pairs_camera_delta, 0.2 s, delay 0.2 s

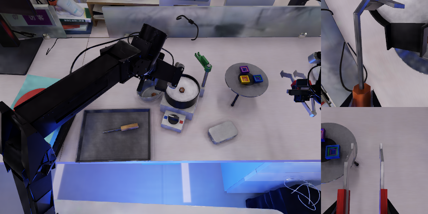R 406 -54 630, 0 -22 98, 100 -1 0, 44. L -22 -137 704, 16 -18 97, -38 90 23, 16. Camera 722, 0 -51 -86

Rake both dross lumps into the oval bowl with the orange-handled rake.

R: position x=+0 y=+0 z=+0 grip=-2 | L: position x=+43 y=+25 z=+8 rotation rx=-0.4 ry=-0.8 rz=-0.9 grip=-16
